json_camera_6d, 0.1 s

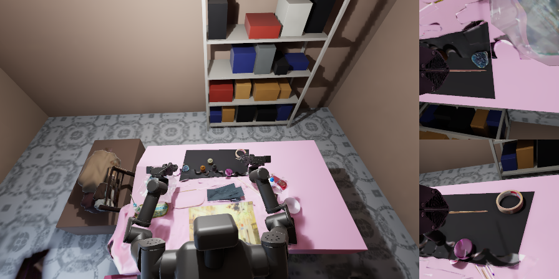R 232 147 1334, -23 5 97, 2 100 -5, 2. L -244 203 1324, 24 4 97, -1 -100 4, 2. Camera 1385, -2 -62 -78
{"right": {"position": [0.232, 0.147, 1.334], "rotation": [0.973, -0.007, 0.231, 0.019, 0.999, -0.051], "gripper": 0.002}, "left": {"position": [-0.244, 0.203, 1.324], "rotation": [-0.971, 0.015, 0.237, -0.006, -0.999, 0.039], "gripper": 0.002}}

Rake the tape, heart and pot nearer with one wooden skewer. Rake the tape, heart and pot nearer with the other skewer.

{"right": {"position": [0.268, 0.109, 1.360], "rotation": [0.976, -0.004, 0.219, 0.017, 0.998, -0.056], "gripper": 0.000}, "left": {"position": [-0.243, 0.209, 1.336], "rotation": [-0.971, 0.015, 0.240, -0.006, -0.999, 0.036], "gripper": 0.000}}
